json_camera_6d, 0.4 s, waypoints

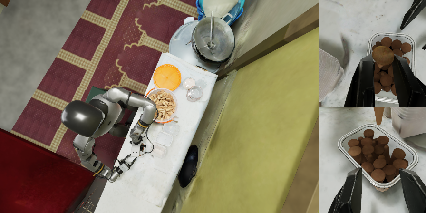R -179 339 957, 66 -58 48, 66 75 0, 36. L -130 286 914, 7 75 66, -100 2 8, 16. Camera 1035, 0 -4 -100
{"right": {"position": [-0.179, 0.339, 0.957], "rotation": [0.358, -0.323, -0.876, 0.665, 0.747, -0.004], "gripper": 0.036}, "left": {"position": [-0.130, 0.286, 0.914], "rotation": [-0.054, 0.659, -0.750, -0.996, 0.015, 0.085], "gripper": 0.016}}

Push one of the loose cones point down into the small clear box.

{"right": {"position": [-0.171, 0.338, 0.961], "rotation": [0.339, -0.319, -0.885, 0.657, 0.754, -0.020], "gripper": 0.035}, "left": {"position": [-0.132, 0.298, 0.915], "rotation": [0.004, 0.619, -0.785, -0.995, 0.078, 0.057], "gripper": 0.010}}
